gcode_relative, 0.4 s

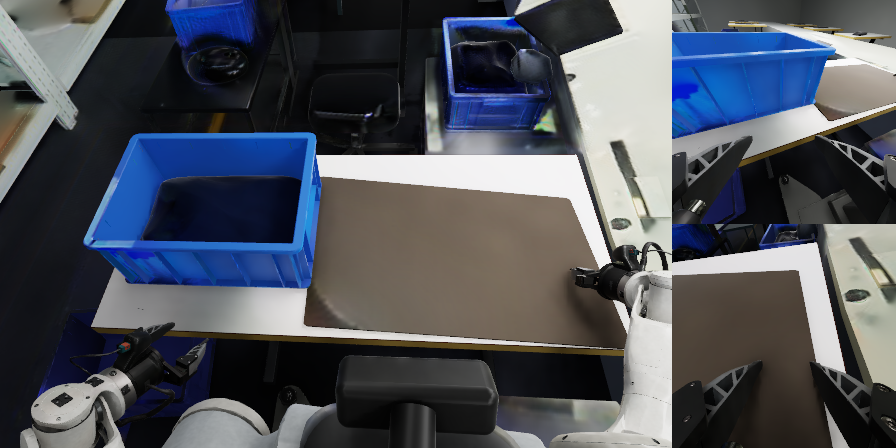R 476 -446 15, 64 15 -75, 7 -99 -14, 62. L 245 405 147, 75 -32 -57, -37 -93 4, 82. Camera -23 28 946, 56 10 -82, 7 -99 -8

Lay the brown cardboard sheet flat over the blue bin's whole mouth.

T1 G91 G1 X-53.8 Y1.0 Z0.7 A0.0 B0.0 C0.0 S61.6
